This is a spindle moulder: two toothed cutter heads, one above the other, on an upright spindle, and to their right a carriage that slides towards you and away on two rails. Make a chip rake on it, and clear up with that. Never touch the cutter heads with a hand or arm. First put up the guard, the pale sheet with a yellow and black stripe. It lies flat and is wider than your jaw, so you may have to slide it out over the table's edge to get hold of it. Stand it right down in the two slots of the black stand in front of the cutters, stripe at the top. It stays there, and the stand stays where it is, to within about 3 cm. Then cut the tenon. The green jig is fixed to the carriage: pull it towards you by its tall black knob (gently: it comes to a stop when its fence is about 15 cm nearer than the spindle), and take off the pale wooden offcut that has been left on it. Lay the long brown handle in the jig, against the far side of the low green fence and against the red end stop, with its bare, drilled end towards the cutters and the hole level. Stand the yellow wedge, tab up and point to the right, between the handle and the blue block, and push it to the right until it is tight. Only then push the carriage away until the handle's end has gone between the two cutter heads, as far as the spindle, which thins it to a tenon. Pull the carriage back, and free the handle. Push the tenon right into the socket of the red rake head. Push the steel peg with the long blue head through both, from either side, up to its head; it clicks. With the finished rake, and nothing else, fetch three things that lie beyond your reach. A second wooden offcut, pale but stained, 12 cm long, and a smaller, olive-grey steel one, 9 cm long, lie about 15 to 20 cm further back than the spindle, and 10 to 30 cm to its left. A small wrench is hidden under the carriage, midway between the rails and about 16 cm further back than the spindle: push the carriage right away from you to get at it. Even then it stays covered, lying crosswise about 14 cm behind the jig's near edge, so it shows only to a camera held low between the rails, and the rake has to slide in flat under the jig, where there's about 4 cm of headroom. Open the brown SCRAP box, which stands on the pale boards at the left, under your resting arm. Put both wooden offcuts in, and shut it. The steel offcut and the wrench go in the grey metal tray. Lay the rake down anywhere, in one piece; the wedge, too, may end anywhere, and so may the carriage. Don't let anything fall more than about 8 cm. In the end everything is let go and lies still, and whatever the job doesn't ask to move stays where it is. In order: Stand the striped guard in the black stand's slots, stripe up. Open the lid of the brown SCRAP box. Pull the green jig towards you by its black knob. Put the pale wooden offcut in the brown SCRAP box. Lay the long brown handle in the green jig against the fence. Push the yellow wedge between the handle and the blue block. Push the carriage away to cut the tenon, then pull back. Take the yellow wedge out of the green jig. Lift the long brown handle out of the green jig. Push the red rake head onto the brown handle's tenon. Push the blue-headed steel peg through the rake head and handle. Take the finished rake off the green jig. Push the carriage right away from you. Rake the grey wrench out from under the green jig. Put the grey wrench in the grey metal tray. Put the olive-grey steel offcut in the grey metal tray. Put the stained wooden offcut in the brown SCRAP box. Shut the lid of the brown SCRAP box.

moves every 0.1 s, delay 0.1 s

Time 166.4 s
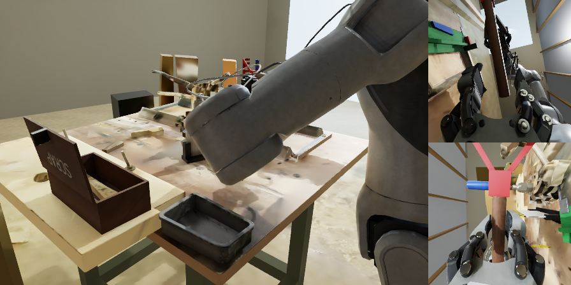C522 R545547527400499505500600501026e672502532 L554547486524498597518402494054e507537353

L503500496499499494500
L502499497499499495500
L502500496498500494500
L503500496498500493500
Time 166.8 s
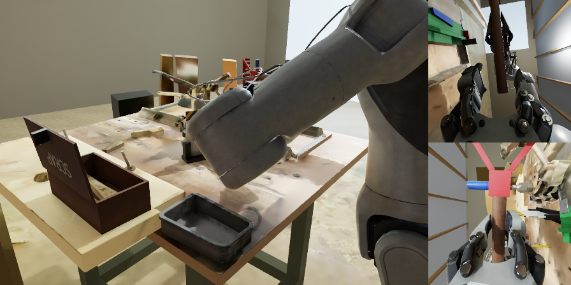C522 R545547527400499505499600501026e673502532 L556547484523499597508400497054e507537351

L503500496498499493500
L502500496499499493500
L501499497500500496500
hold
